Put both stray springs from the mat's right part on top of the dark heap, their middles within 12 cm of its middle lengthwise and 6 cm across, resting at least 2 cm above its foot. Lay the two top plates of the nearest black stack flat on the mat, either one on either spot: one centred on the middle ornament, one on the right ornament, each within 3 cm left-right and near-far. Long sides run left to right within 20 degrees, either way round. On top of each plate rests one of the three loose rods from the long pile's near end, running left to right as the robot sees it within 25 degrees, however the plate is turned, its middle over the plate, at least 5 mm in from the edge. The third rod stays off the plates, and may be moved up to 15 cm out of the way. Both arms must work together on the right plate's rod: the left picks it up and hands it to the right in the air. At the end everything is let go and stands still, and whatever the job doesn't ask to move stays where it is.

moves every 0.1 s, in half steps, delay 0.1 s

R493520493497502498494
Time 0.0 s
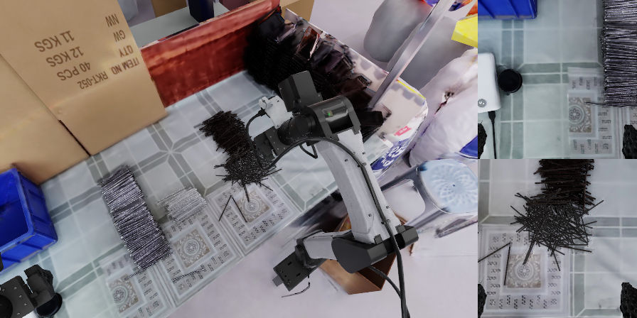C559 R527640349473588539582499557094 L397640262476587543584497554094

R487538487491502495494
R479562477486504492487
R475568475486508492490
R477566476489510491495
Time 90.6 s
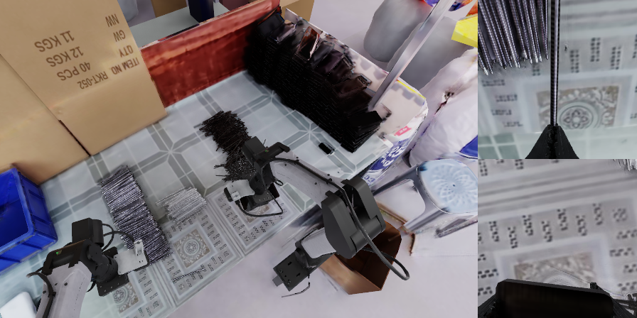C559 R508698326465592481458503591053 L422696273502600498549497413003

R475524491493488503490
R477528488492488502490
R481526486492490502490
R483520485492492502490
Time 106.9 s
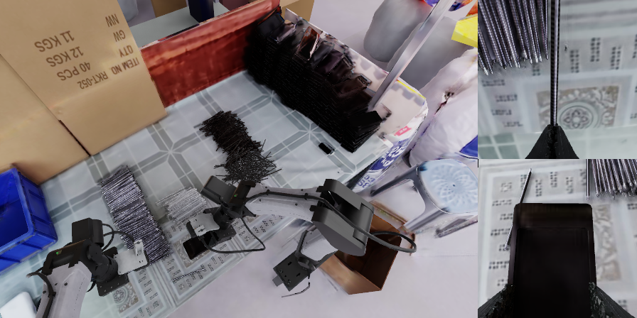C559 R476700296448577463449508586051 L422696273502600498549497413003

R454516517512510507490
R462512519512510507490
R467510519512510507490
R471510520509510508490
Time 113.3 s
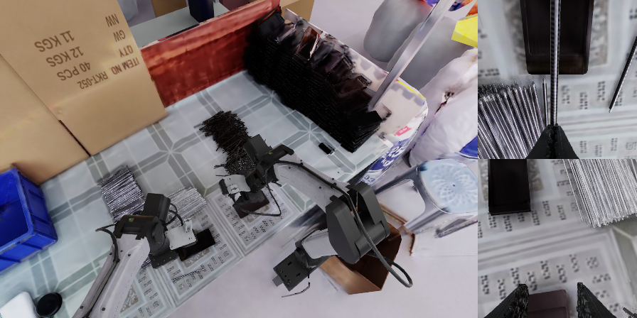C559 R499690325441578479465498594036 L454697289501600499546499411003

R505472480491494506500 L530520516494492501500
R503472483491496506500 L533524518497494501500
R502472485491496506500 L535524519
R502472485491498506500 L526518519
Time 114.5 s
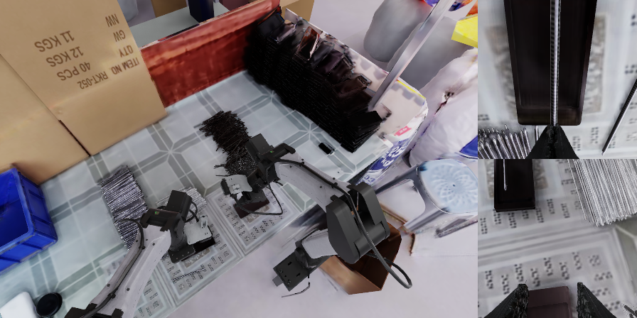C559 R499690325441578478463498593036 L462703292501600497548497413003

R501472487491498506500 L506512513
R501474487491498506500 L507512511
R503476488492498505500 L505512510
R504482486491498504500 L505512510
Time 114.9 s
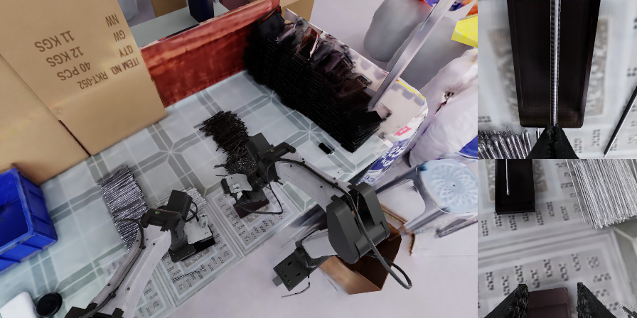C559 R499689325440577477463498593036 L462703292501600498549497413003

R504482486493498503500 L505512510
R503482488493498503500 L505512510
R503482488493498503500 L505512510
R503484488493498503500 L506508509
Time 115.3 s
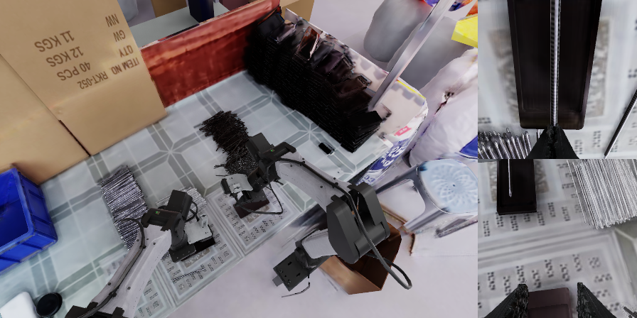C559 R499688324440577477463499593036 L462704293501600497549497413003

R503482488493498503500 L505502508
R503482488493498503500 L501498506
R503484488493500503500 L499498506
R502484489493500503500 L500498504
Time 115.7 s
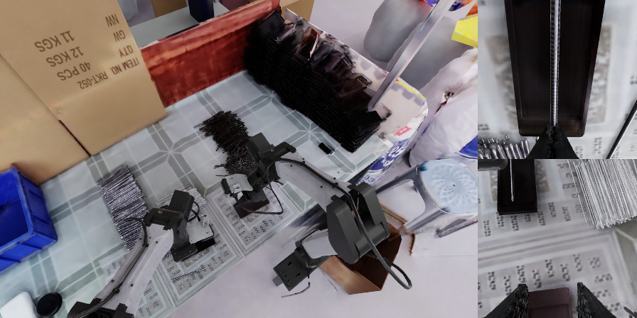C559 R499688324440577477462499593036 L463705293501600497549497413003

R502482489493500503500 L500498504
R502484489493500503500 L500498504
R502484489493500503500 L500498504
R502484489493500503500 L498498503
R502484489493500503500 L500498504
R502484489493500503500 L500498504
R502484489493500503500 L498498503
R503488492 L500498504
R501492494 L498498503
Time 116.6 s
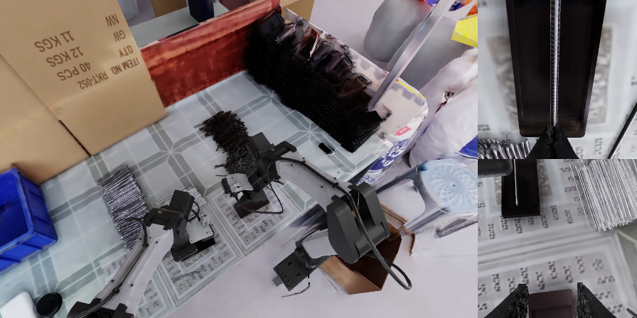C559 R499687323440576475463501593036 L463705293501600497549497413003

R502494497 L500498504
R501494498 L500498504
R501494498 L498498503
R501494498 L498498503
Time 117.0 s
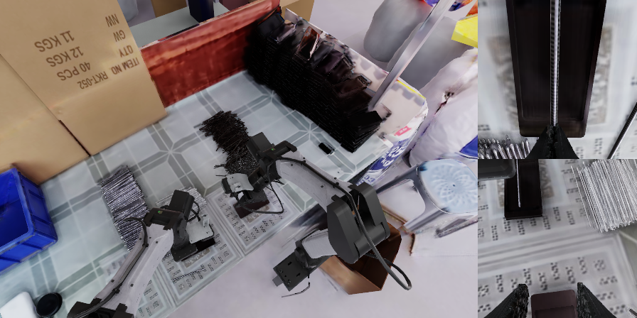C559 R500687323439575474463502593036 L463705293501600498549497413003

R501494498 L500498504
R501494498 L496506502
R501496498 L496514500
R501496498 L494524499
R501496498 L493532493
R501496498 L489534491
R501496498 L489534491
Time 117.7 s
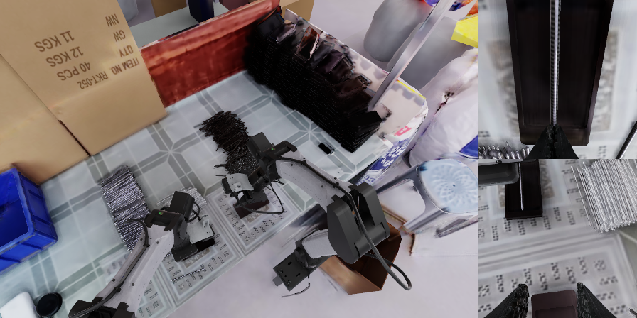C559 R500687323439575474463502593036 L463707293501600499549498413003

R501496498 L490524494
R501496498 L491516495
L491510495497500501514
L493510493496500502512
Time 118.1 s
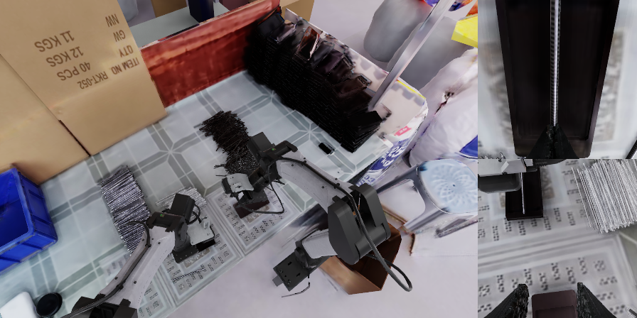C559 R500686323439575474463501593036 L463709293502600499549499413006

L491510492496500502508
L491508492
L490506494
L491506492
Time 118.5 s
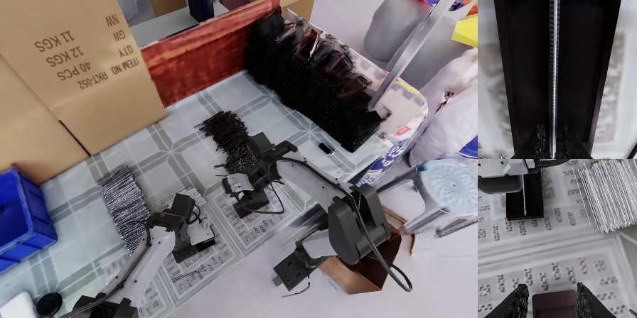C559 R500686323439575474462501593036 L463710293501600499549498413014

L490488489500502496500
L490470486505504489500
L487452475510506476500
L486432465517510461500
L486430461524512454500
L494440461527516449500
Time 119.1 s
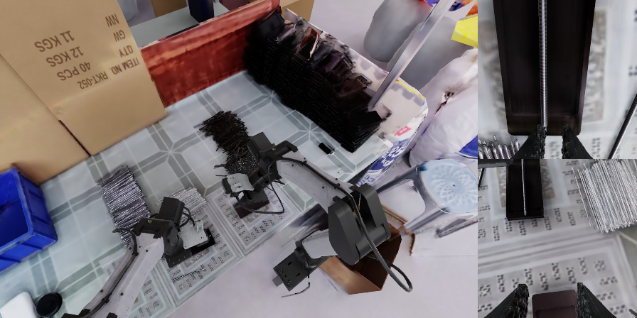C559 R500686323439575474462501593036 L459703289514599503549496413014

L500458458527518446506
L503466457525520445506
L504468460528520444506
L505464461530520443500
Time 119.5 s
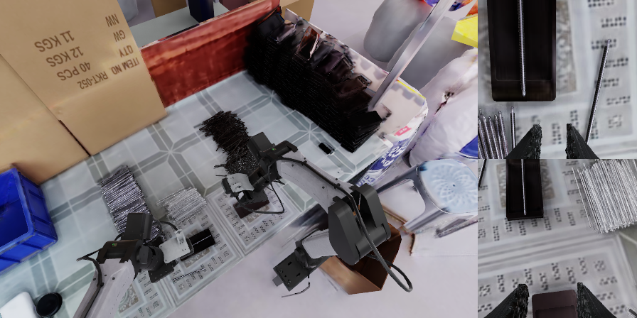C559 R500686323439575474462501593036 L456700281537592510545492411021

L508468460533522443500
L509472459536522442500
L512488465533520450500
L515496472531518458500
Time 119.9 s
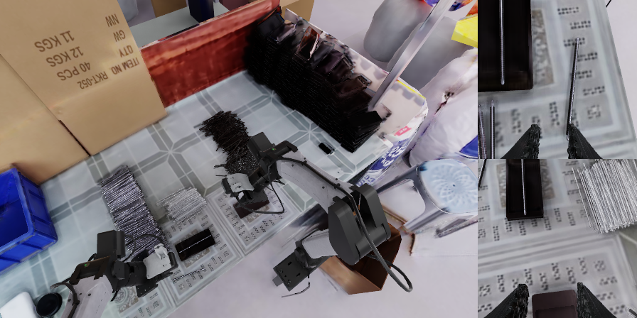C559 R500686323439575474462501593036 L454699274559579516539491408022

L516498482527516467500
L514496490520512475500
L511502493515508479500
L511504493513506482500
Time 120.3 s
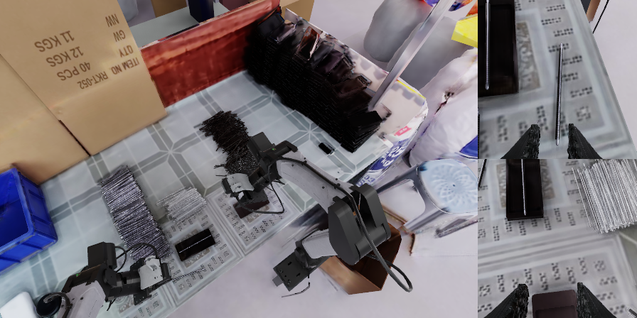C559 R500686323439575474462501593036 L454701272567571519532495406022

L509508489509504485500
L508508491508502484500
L506510490507502485500
L506508490507500485500
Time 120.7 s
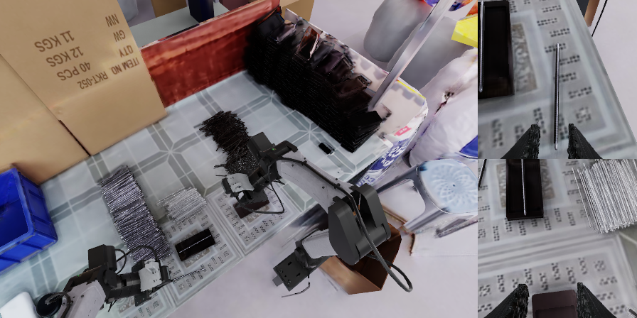C559 R500686323439575474462501593036 L454703272570569520531496405022

L507502493506500487500
L508496495506500490500
L508492495506500490500
L509492494504500490500
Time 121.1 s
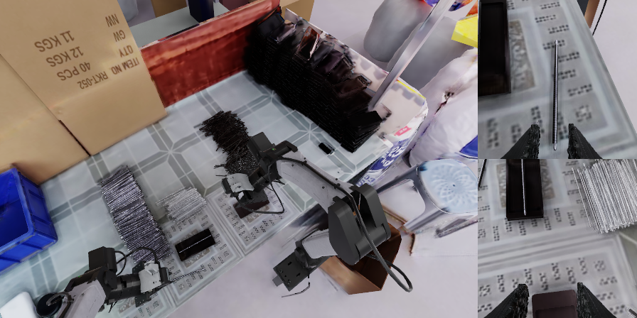C559 R500686323439575474462501593036 L454704272571568520530497405022

L507492493504500490500
L507492493502500489500
L507492493502500489500
L507492493502498489500
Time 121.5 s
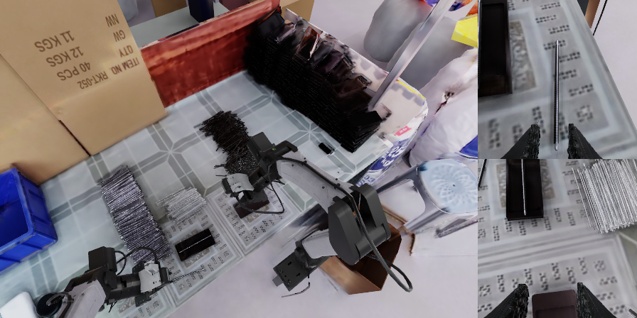C559 R500686323439575474462501593036 L454704272571568520530497405022

L507492493502498489500
L507490493502498489500
L507490493502498489500
L507490493502498489500
L507490493502498489500
L507490493502498489500
L508492491501500491500
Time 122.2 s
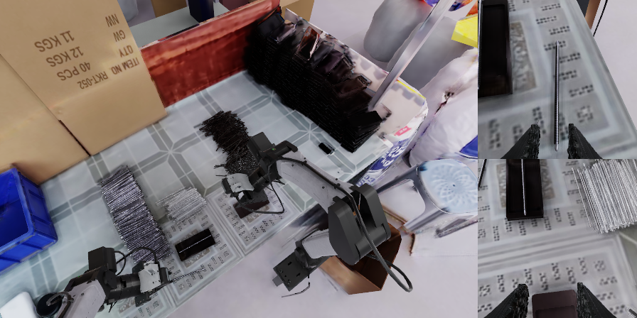C559 R500686323439575474462501593036 L454704272572566521531497405022

L507494493501500494500
L506496494
L504498493
L503496495
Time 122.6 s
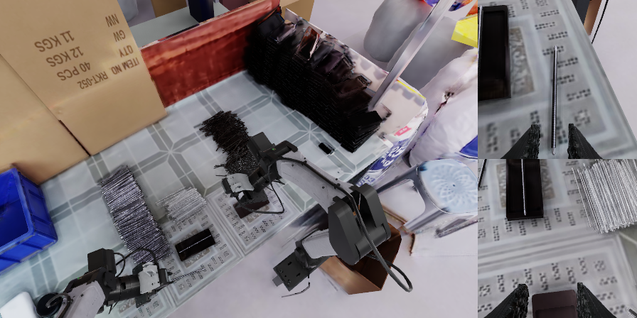C559 R500686323439575474462501593036 L455704271573565521531497405022

L502496497
L502496497
L502496497
L502496497
L502496497
L502496497
R480504490 L504510498
R459508479 L507522500
R441524470 L508530503
R430542468 L507534507
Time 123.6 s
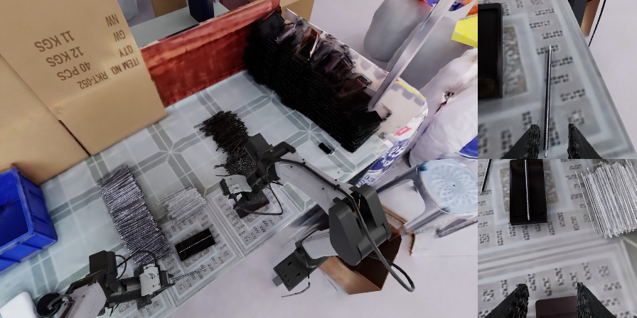C559 R497686320440575473461502592036 L456705270574564521531496405022

R449558483501506498500 L504534509
R468564499504508498500 L504534509
R483552513505510496500 L504530509
R490544513505508496500 L504530509
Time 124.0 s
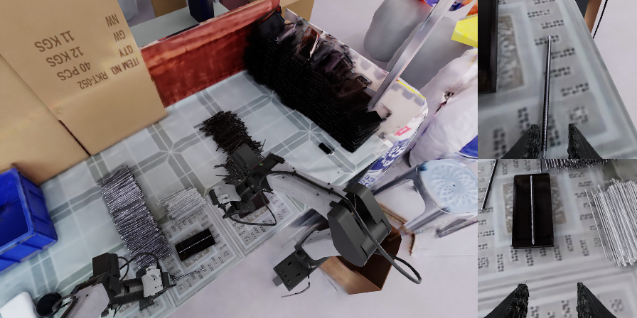C559 R490690316438573472461502592036 L456710270574564522531497405022

R494536510503506495500 L505530508
R496534507504504493500 L505530508
R498534503503502492500 L504524505499500502495
R501534503503502492500 L502524501496500502495
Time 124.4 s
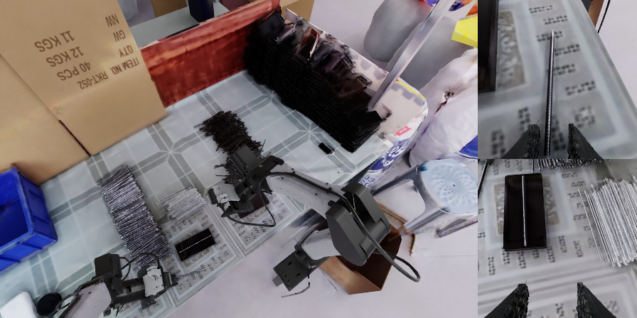C559 R489691317437573473462501592036 L456711271575562524532498405021

R501534503501502491500 L501524498494500506490
R501536503501502491500 L500524496492500505491
R501534503501502491500 L500524496491500506493
R501534503503502492500 L501524491491500506495
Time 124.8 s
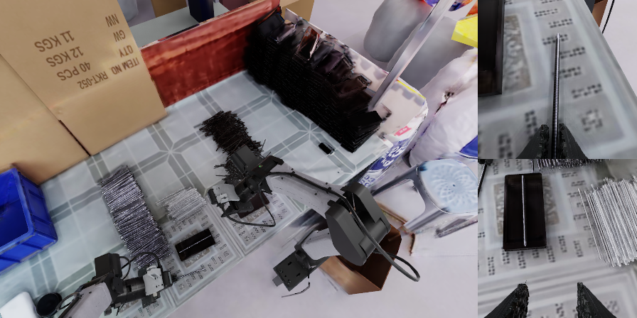C559 R489691317437573473462501592036 L456711272575561526532500405008

R501532503503502492500 L501524491490500505495
R501532503503502492500 L502524489490502505500
R501532503503502492500 L500524488489502507500
R501532503503502492500 L500524488489502507500
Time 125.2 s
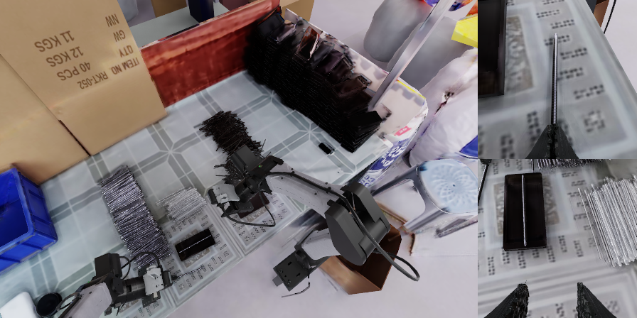C559 R489691317437573473462501592036 L456711272575561526532501405003

R501532503503502492500 L500524488489502507500
R500530500501502494500 L500524488489502507505
R500520500 L500524488489502507500
R499508502 L500520488489502507500
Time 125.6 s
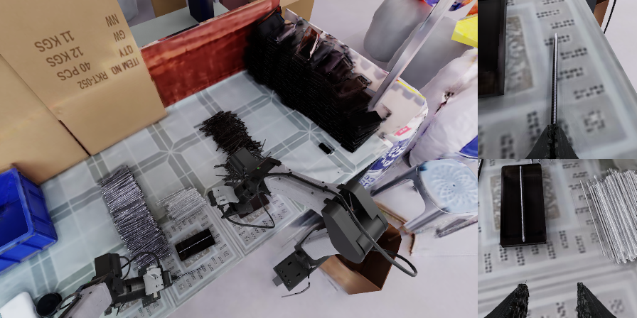C559 R489694317439575474462502593036 L456711272575561526532501405003

R498504503 L500516488489502507500
L500514488489502507500
L500510488489502507500
L500510488489502507500
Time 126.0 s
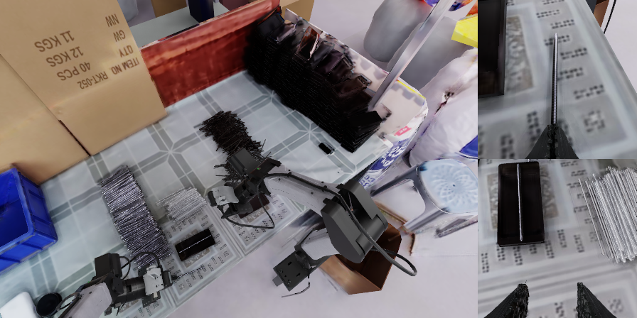C559 R489695317439575474462501593036 L456711272575561526532501405003

L500510488489502507500
L500510488489502507500
L500510488489502507500
L497488489490500505500
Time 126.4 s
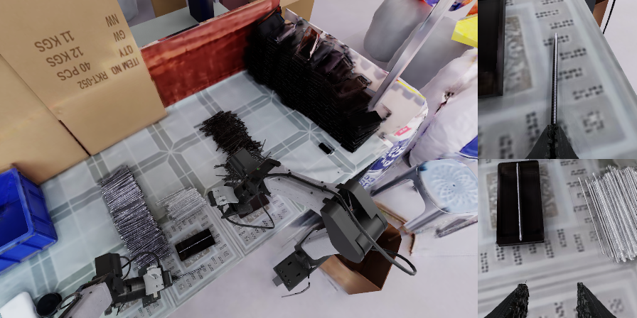C559 R489695317439575474463501593036 L457711272575561525532500405003

L494466491492500505500
L490436496497498505500
L489412507
L493420512507498500500
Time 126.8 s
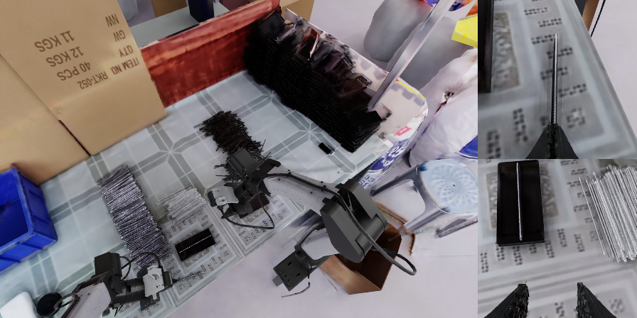C559 R489695317439575474463501593036 L456708270573565520531494405003

L508428533505496496500
L522436549503494495500
L525440558506494494500
L526448575509492494500
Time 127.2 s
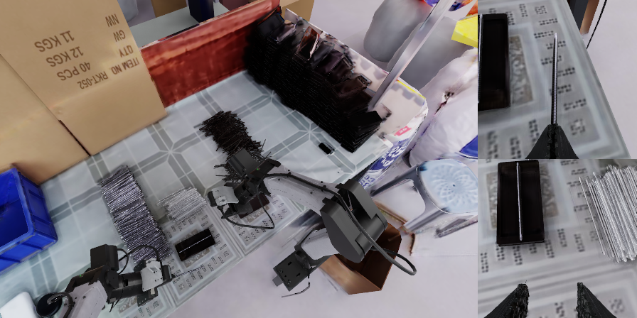C559 R489695317439575474463501593036 L459699274572567519531494405003

L529460586509490494500
L535468604513492494500
L522478589513492494500
L522480594515490495500
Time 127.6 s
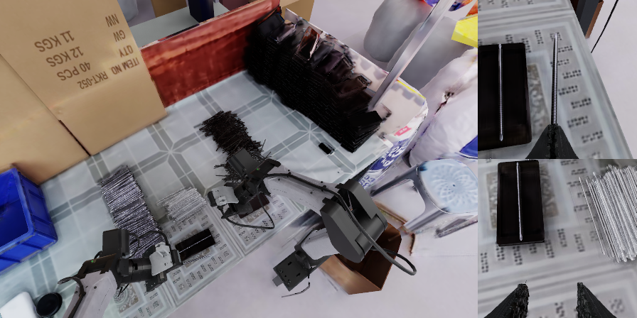C559 R489695317439575474463501593036 L464696282572567518532491406003

L525476600515490495500
L534472615518492494500
L524474597518494494500
L521476591518494494500
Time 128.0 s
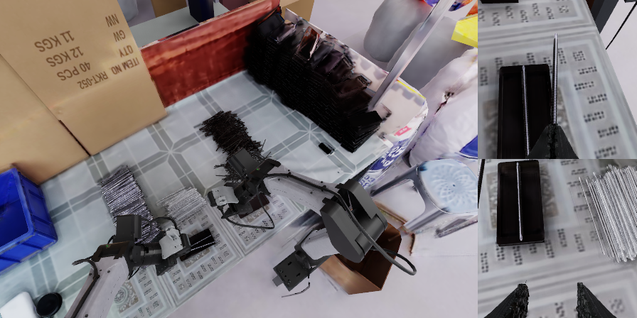C559 R489695317439575474463501593036 L469696292571568519535491407003

L520476585518494494500
L523474587518496494500
L522474582519496493500
L516474573519496493500
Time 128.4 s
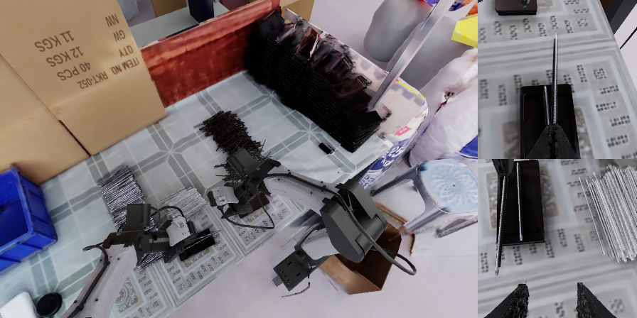C559 R489695317439575474463501593036 L472696300570569520537490408003

L511476561519498493500
L510476556519498493500
L510474556519500493500
L512474557519500493500
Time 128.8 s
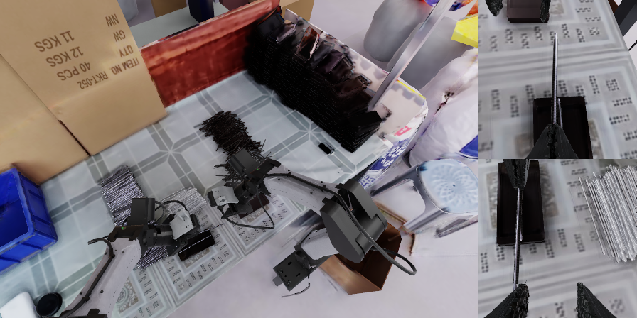C559 R489695317439575474463501593036 L473696303570569521538489408003

L512474557519500493500
L513476555519500493500
L512476552519500493500
L510476549520500494500
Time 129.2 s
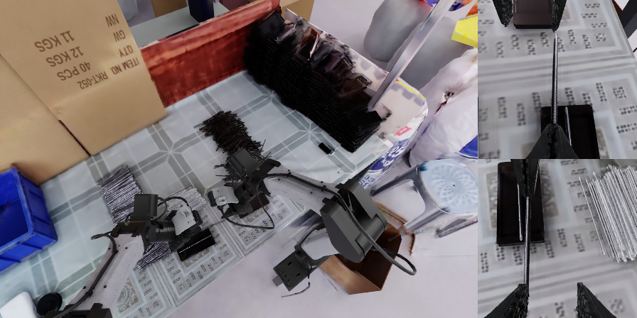C559 R489695317439575474463501593036 L475696306570569521539489408003

L506474544520500494500
L505474541520502494500
L504474540520502494500
L504474540520502494500
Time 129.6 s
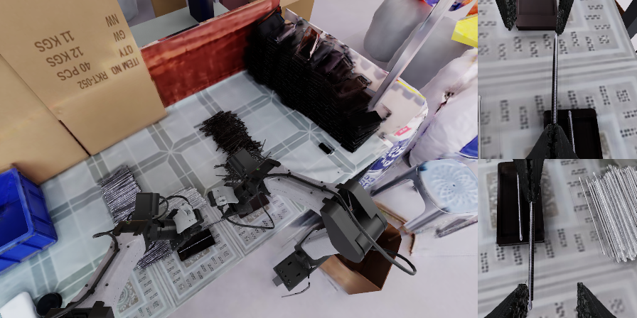C559 R489695317439575474463501593036 L475696307569569522539490409003

L505474538519502493500
L505474538519502493500
L505474538519502493500
L504476535519502493500
L504476535519502493500
L504478531517502492500
L505480529516502493500
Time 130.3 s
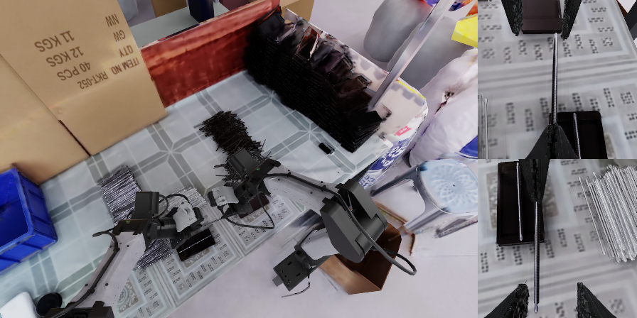C559 R489695317439575474463501593036 L475696308569569523539491408003

L504480528516502493500
L505480526514502492500
L505480526514502492500
L505480526514502492500
L505480526514502492500
L505480526514502492500
L505480526514502492500
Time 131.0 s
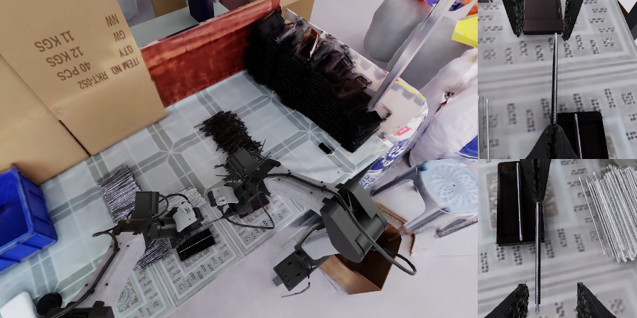C559 R489695317439575474463501593036 L475695308569568524539492408003

L504482524513502494500
L504486517509502494500
L502490508505502496500
L501494503
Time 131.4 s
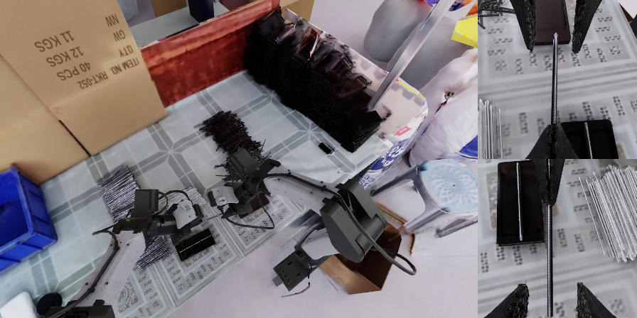C559 R489695317439575474463501593036 L475694311570566526539496408003

L501496503
hold
R500504500
R498508499
R499512497500500500495
R498512499500500500495
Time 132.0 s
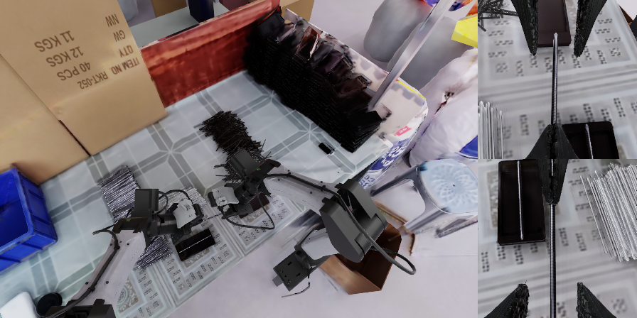C559 R489696316440575474462502593034 L476693311571565526538495408003

R496506502502500501493
R495502504502500501493
R495500504502502501493
R497500505502502501493
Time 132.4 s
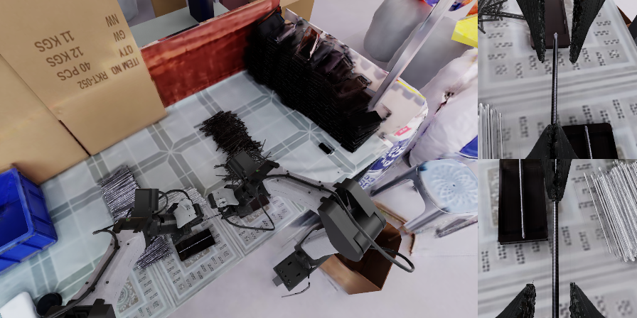C559 R489697316440575473462502593024 L476693311571565526538495408003

R497500505502502501493
R498500503502500501493
R498500503502500501493
R498500503502500501493
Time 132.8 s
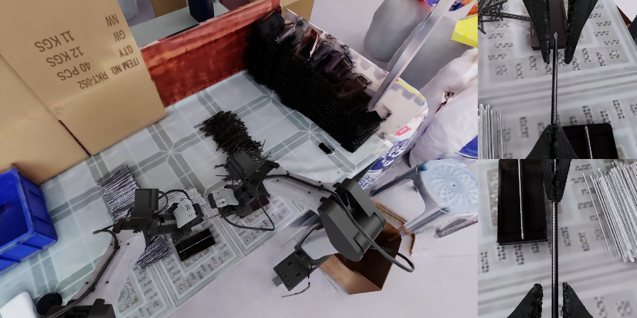C559 R489697316440575474462502593015 L476693311571565526538495408003

R498500503502500501494
R498500503502500501495
R498500503502500501495
R499500502500500500495
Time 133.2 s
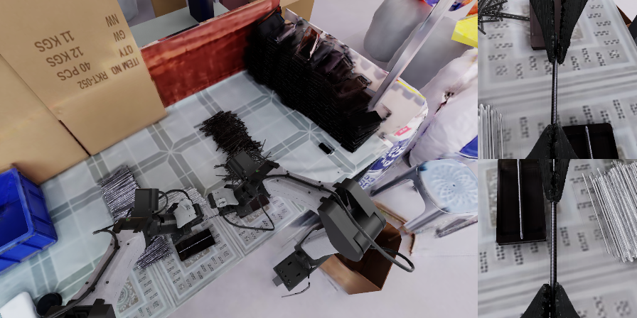C559 R489697317439575474462501593004 L476693311571565526538496407003

hold
hold
hold
hold
R500498500500500500506
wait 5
L498500499500500500520
L498498499500500500520
L500500500500500500514
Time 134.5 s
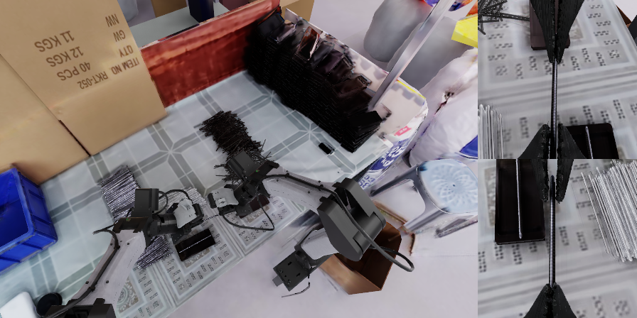C559 R489697317440575474462502593003 L476693311572565526538496407021

hold
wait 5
L485488491
L470478484
R515498509 L449466468499494502509
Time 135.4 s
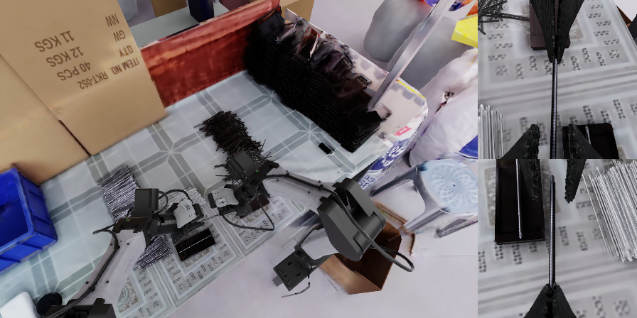C559 R489697317440575474462502593003 L475693311571565526538496407022

R532498517 L434454454498490503509
R533498516 L447452453498492503505
R551498520 L448460440495486504509
R565498521 L447476430488482504509
